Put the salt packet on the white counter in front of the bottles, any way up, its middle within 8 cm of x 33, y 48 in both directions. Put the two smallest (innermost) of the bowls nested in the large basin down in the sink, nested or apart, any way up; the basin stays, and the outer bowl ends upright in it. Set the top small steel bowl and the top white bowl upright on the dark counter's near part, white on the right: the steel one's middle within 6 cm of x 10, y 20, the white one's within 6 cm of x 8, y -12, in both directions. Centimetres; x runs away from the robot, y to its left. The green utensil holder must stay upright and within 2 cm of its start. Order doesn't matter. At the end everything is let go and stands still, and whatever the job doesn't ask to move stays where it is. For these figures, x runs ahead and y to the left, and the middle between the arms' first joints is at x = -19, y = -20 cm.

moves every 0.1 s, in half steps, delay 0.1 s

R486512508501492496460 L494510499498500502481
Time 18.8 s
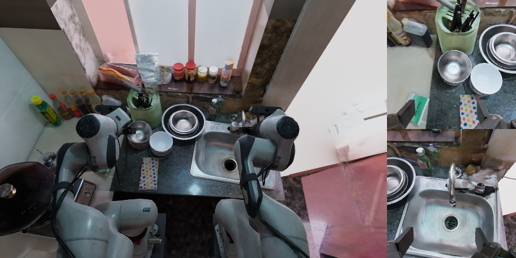C557 R574709382502586551600499497088e553667230 L424710382498586550600503499088e442668230

R475522516499482492460 L490520500496502501481
R454538529500470486460 L482534499491504505482
R439550538501460482462 L474544499487504506500
R447542534501466484479 L473536501489504506500
R446544533501464482486 L465542502486506508500
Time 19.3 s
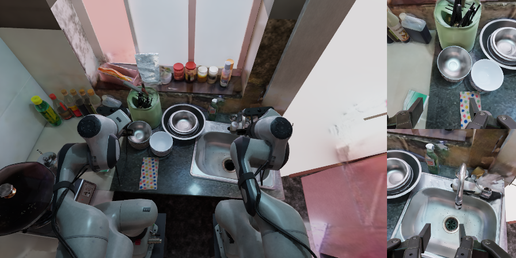C557 R568714385500586551599494510037e556665231 L423715381498588547600503498069e442667231

R445546537501462480500 L459548503486508510500
R456534529501468482500 L463542504488506508500
R452542532501466482500 L461548505486506508500
R447544537501462480500 L457554505486508510500
R456536531503468482500 L462544506488506508500
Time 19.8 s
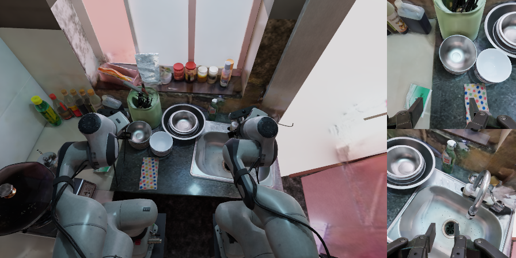C557 R559722390497586551594485531030e562659237 L419723381497592540600505496069e441662235

R449542534501464482500 L459548505488508508500
R445546537501460480500 L457554505486508510500
R454536531501468484500 L463542504488506508500
R447542534501464482500 L461550505486508510500
R445546537501460480500 L457554505486508510500
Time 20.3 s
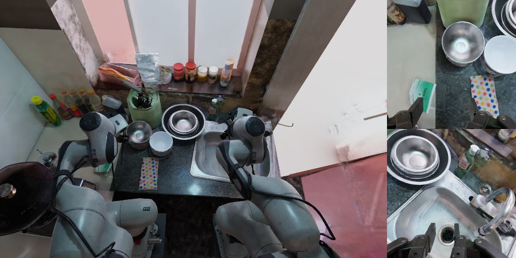C557 R550730396494586551583476550030e566652247 L414732380495595532599508492069e441657241

R454534531501468484500 L461544505488508508500
R449542534501464484500 L459550505486508508500
R444544539501460482500 L457554503484508509500
R455532537503468484500 L463542504488508508500
R450536542501466484500 L459548505486508510500
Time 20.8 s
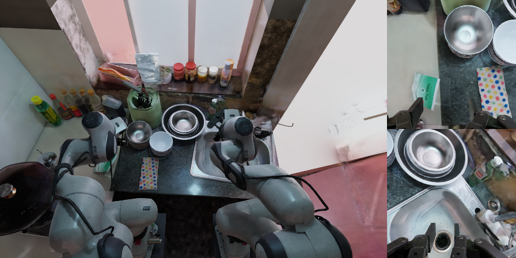C557 R540739400492586550567468567030e567646259 L410741380493597524599510488069e441651249

R445540545501460482500 L457552505486508510500
R454530541501466484500 L461542505488508508500
R448538544501464484500 L459548505486508508500
R443542547501462482500 L454552506484508509500
R455534539501468484500 L458540507486508508500
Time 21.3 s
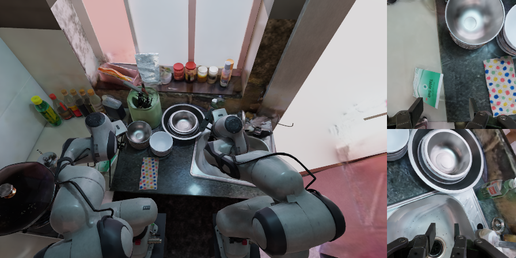C557 R532746405490587548548462579030e566641273 L405750379490598517598513485069e440646257

R450540542501464484500 L456546509486508508500
R445544547501460482500 L452550510484510509500
R454532541502468486500 L458540509486508508500
R448540544501466484500 L456546509484508507500
R443544547501460482500 L454552508484508507500
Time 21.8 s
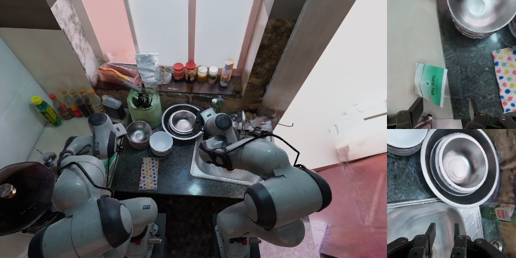C557 R523755411488588545526459587030e562638289 L400759379487599509597514481069e439642268

R452534540503466484500 L458542509486508508500
R448540544503464484500 L456548509486508508500
R445544545503462482500 L454548508484510507500
R455534539503468484500 L460540509489508506500
R455534539502470486500 L462536508489508506500
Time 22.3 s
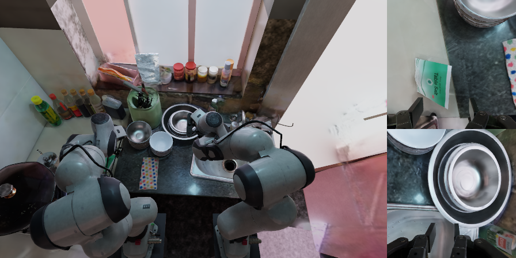C557 R514762416487590543502457590030e556639302 L396767378484599501596516477069e437639280

R459530538502472486500 L466532508491508507500
R462526534502472488500 L468526509491508505500
R464522530502476490500 L470522509493506505500
R471516525503482492500 L474516508495506505500
R472512520503484494500 L474514508495506505500
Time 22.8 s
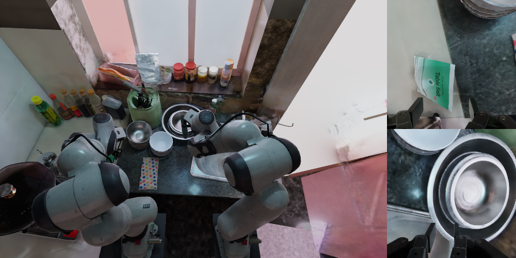C557 R508769421488591541485458589030e551641312 L393773379482598496595516474069e435638289

R475508518503486494500 L477512506497506504500
R477508516503486494500 L478510508497504504500
R477506516503486494500 L478510508497504504500
R477508514503486494500 L479510506497504504500
R477508514503488496500 L479512506497506504500
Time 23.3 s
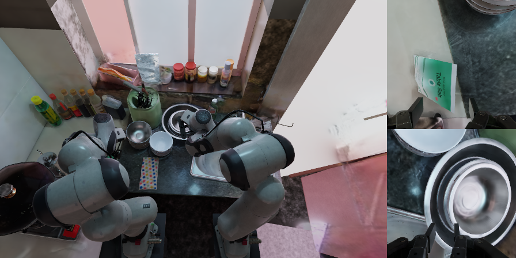C557 R505771423488591540477458588030e549642316 L391775378482598494595516473069e434638292

R481504513503490496500 L481510507497504504500
R486502510502492498500 L483506507
R490498508 L482502509
R491496507 L482500509
R493494507 L484500507
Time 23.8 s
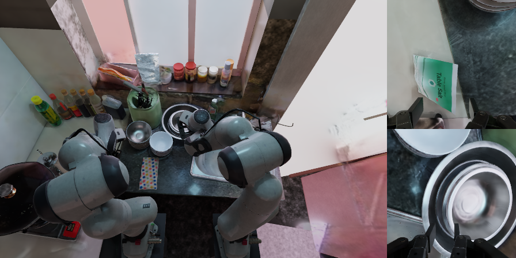C557 R503773424487591540473458587030e548643318 L391776379481598493595516472069e434638294

R493494507 L485500505
R495496505 L487502504
R497498504 L491502505
L495502503
hold
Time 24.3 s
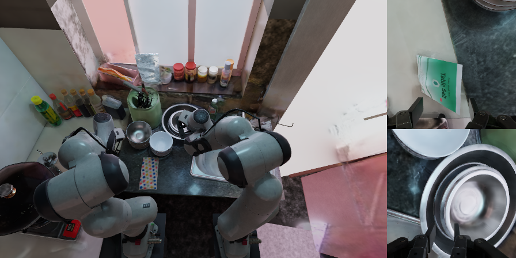C557 R502772424487591540472458586030e548643318 L389776379480598493594517472069e434638295

hold
hold
hold
hold
hold
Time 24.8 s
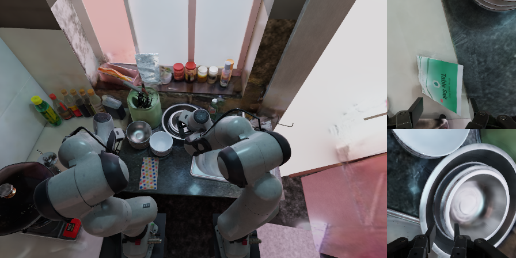C557 R502772424487591540472458586030e548643318 L388776379480598493594517471069e433638296

hold
R489524506 L500522498
R480548513 L499544496
R480548513 L499544496
R478554519 L499558492498500500500
R482550521 L497560491
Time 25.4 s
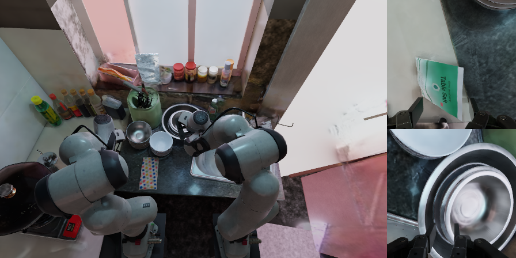C557 R501777425486591540472458586030e546645322 L388780380480598494594518469069e433638299

R484542522 L497558491
R487534518 L497552491
R489528516 L499544492
R492522513 L499536492502494500500
R494516511 L499528494502494500500
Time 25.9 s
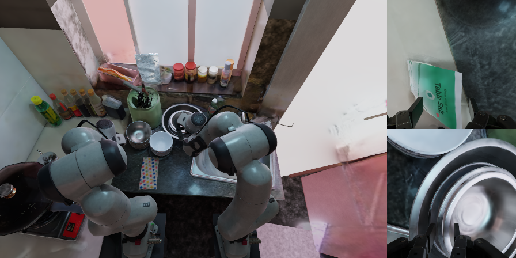C557 R499784429486591540472458586030e542649329 L387789379480598493593517467069e430640307

R494514509 L499526494502494500500
R494514509 L499524494502492500500
R495514507 L499524494502492500500
R495512507 L499522494502492500500
R495508503 L499516494502494500500
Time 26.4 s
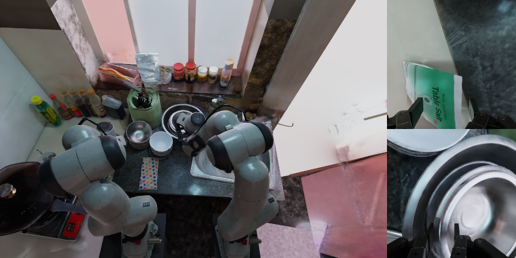C557 R498787431486591540472458586030e540651332 L386793379480598494593517467069e429641311

R498504502 L501510494502494502500
L501506496500494502500
L503504496502492502500
L503504496502492500500
L503504496
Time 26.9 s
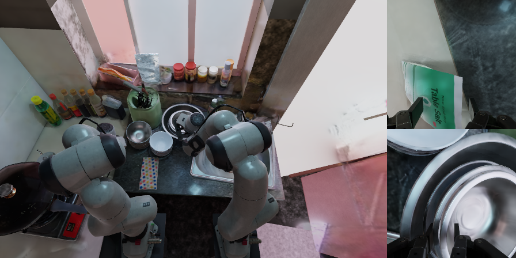C557 R498788431486591540472458586030e540652333 L386794379480598494593517468069e428641313

L503504496
L503502496
L505502497
L504500499
hold
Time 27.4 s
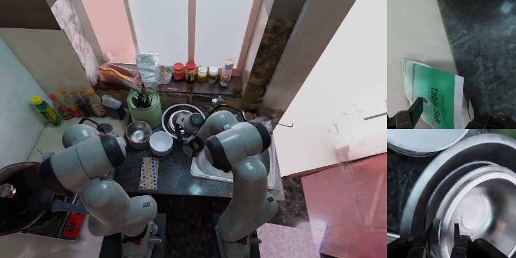C557 R498788431487591540472458586030e539652333 L386795378480598494594518470069e428641313

hold
hold
R500500500500500500470 L502498500500500500460
R500500500500500500470 L502498500500500500460
R500500500500500500472 L502498500500500500460
R500500500500500500480 L502498500500500500460
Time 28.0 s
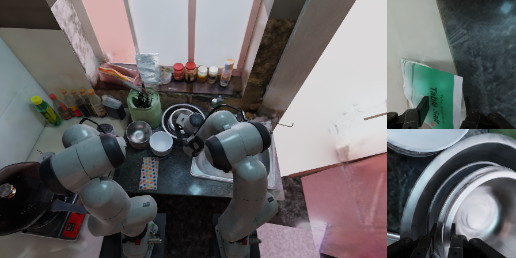C557 R498788431487591540472458586020e539652333 L386795379480598494594518470047e428641313

R500500500500500500480 L505500497498502500460
R500500500500500500480 L503502492498502500467
L503504492496502499467
L503504492496500499467
L503504492
L503504492
L503504492
L503504492
R500476500 L504486490
R500452498 L504466489
R501414496 L503436484
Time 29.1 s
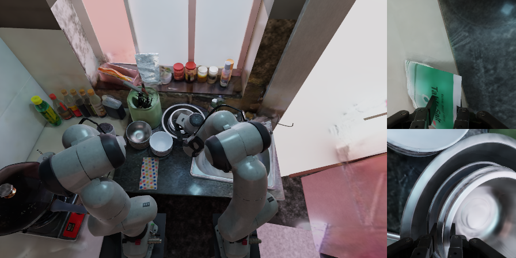C557 R498788431487590540472457586020e540651332 L386794379479598495594518470032e428641311

R501378494 L505410481496500499470
R504352489 L508390477496502497474
R507338485 L510378477497502495478
R509354481 L512388478499504496483
R508376479 L513398482501504496488
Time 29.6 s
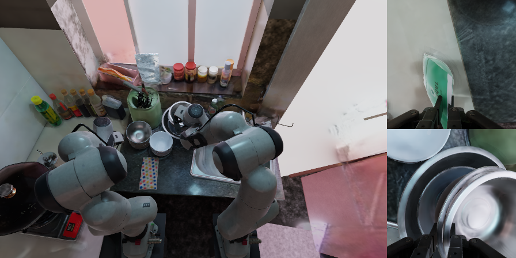C557 R497769432487590541473457586020e545645323 L385781378478597493594519471012e432638300

R507422481 L513426486501504496489
R505460483 L514452490501504494489
R505484485 L514470492501504494490
R502494486 L511478494499504494490
R502494486 L509480495499504496490
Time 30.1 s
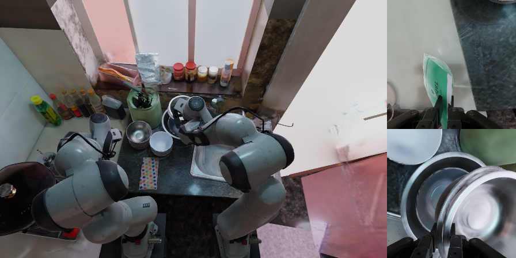C557 R497758431488590542473457586020e549642314 L385772376478597493594520471012e435638289

R502492488 L509478497499504496490
R502490490 L506478499
R503490492 L504480501
R503490492 L502484502
R503492492 L500492502
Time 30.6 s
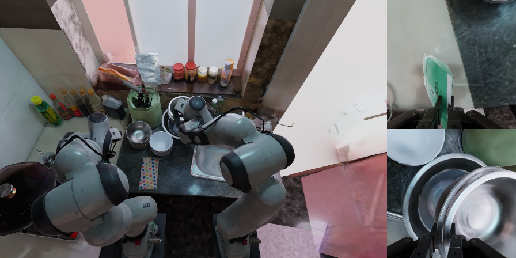C557 R497758431487591540472458586020e549641314 L386770375480598493594517470012e435638287

R501496494
L498504502
L498506502
L496506501
R499502504 L496506501
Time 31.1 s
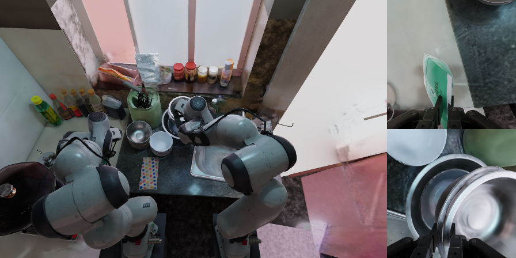C557 R498757429487591540472458586020e550641312 L387769376480598494594518469012e436638286

R499502504 L496506501
R499502504 L496506501
R499502504 L496506501
R499502504 L496506501
R499502504 L496504501
R499502504 L496504501
R499502504 L495502503
R499502504 L497500504
R499502504 L497498504
R499502504
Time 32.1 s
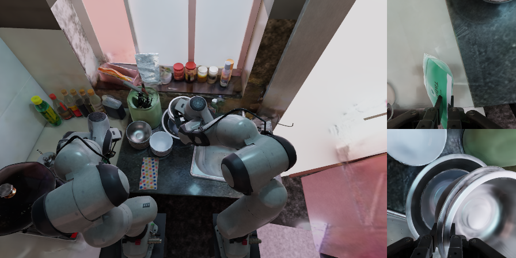C557 R498757429487591540472458586020e550641312 L386770375480598493594517470012e435638287

R499502504
R499502504
R499502504
R517502485496504499490 L493500507
R535502463492508499490 L485498516502500502490
R553500440488512498490 L476498522
R567498420484514497490 L469500529503500505490
R575490407484514497490 L466500531
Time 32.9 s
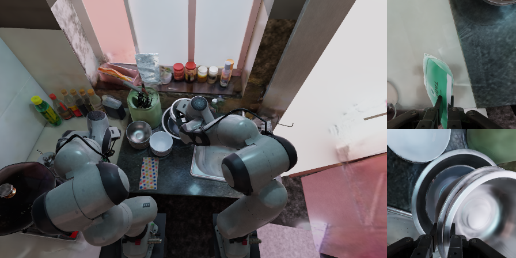C557 R502759427489592537475462589020e550641311 L384769377479598493594518470012e435638288

R558484421490510498490 L472502523
R559482419490510498490 L467502525501502506490
R559486415488510498490 L463500528501502506490
R569490408486512498490 L458498533503502509490
R556490424490510498490 L461500526501502508490
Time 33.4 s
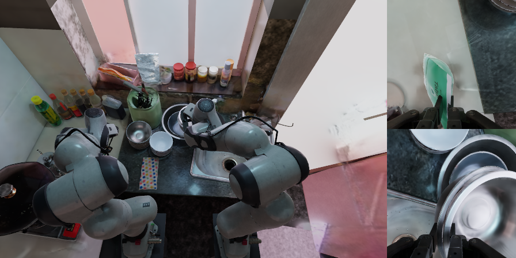C557 R512759415493595529482470594020e555639302 L380769382478597494594520472012e434638293

R558490423490510498490 L459500527501504508490
R561490419490512498490 L454500529500504510490
R566490410486514498490 L449498534502504511490
R556488424490512500490 L457498527501502508490
R556490422490512500490 L456500529500502510490
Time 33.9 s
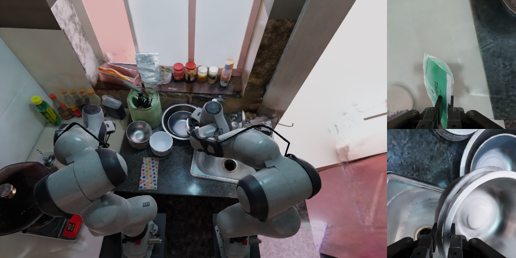C557 R522759404496598521488478597020e559638293 L375768387475597495593522472012e432638299

R558492421490514500490 L454500531500502510490
R566496412486514498490 L451500534502502511490
R553496428490512498490 L457500527502502511490
R555506430490514498490 L456502529502502511490
R557520431486516498490 L456504533502502511490
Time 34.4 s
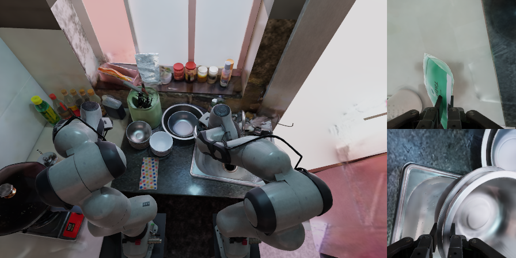C557 R532760393498599513495487599020e562638284 L369768393473596496593525472012e430639305

R566532426482520497490 L453504538502500511490
R551524442486518498490 L458504529502500511490
R544538457494512499490 L458506531502500513490
R538554470498508500490 L458508533502500513490
R539572474 L455508539502498513490
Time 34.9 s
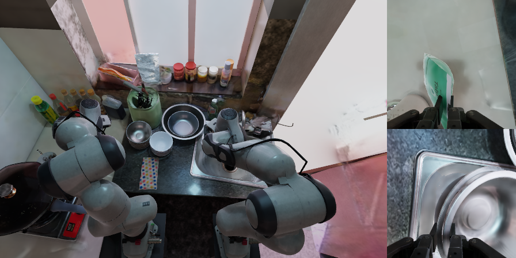C557 R541766384500600505502495600020e563639282 L364770398470595497592528471012e428641311

R532562481 L460504532502498511490
R527572495 L460506534502498511490
R521578508 L459510536502500511490
R519590518 L459512540504500513490
R518576513 L462510530502498513490
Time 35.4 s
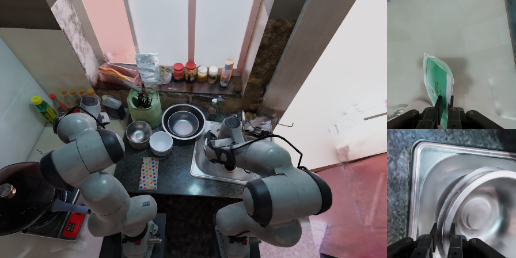C557 R545778383498600505505495600020e562638289 L360771405468595498591530472011e426643318

R518582515 L464512530502498513490
R515584519 L467514529502498513490
R514590527 L466516533504500513490
R510572522 L471512527504500511490
R508578522 L473512526503500509490
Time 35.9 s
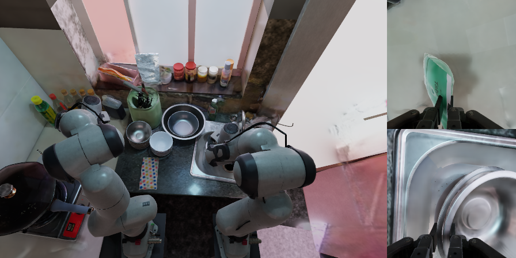C557 R547793385499600505505495600020e558640308 L357775410464593498590534472011e424645324

R506584521 L474514522503500509490
R506592521 L474514524503500509490
R502570514 L477510518503500509490
R500576512 L476516520501500508490
R498580510 L476522522501498508490
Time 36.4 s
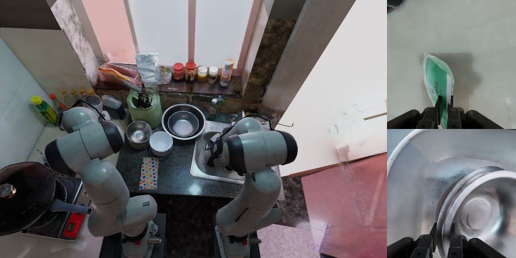C557 R549807389500600505505495600020e553646326 L355779414464593499590534472011e422648329

R499562508 L478518521503498509490
R499566504 L480520521503500507490
R499562504 L480520519503500507490
R498558502 L483518517501500506490
R496546501 L483512513501500506490
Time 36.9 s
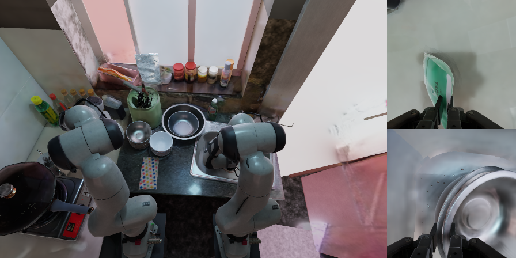C557 R550819390501600505505495600020e551653339 L353784417464593498590535472011e421651334

R495542495 L484510511501500506490
R495540491 L486506510503500507490
R496538489 L488504508503498507490
R496534489 L488502508503498507490
R493532491 L489500506503500507490
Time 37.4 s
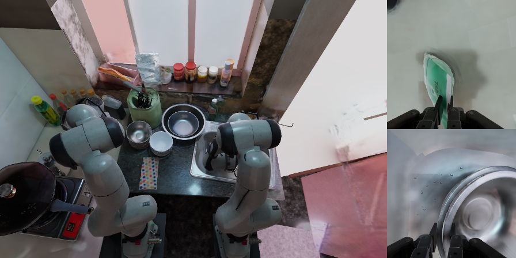C557 R550825391501600506505494600020e551658345 L353787418464593498590535472011e420653337

R493532493 L488500508503500507490
R493532495 L489502506503500507490
R493528495 L489502504501500506490
R493522495 L489502504501500506490
R495516495 L489500502501500506490
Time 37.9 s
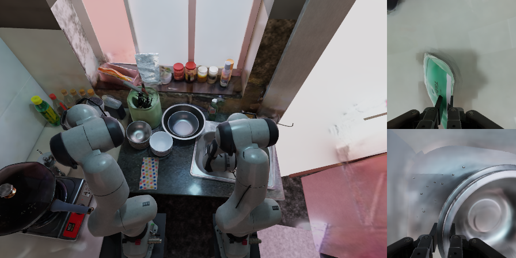C557 R550829391501600505505495600020e551661348 L352787419463593499590535473011e420654338

R495510495 L492500501501500506490
R495508495 L492500501501500506490
R495506495 L492500501501500506490
R495504495 L492500499
R497502495 L494500499
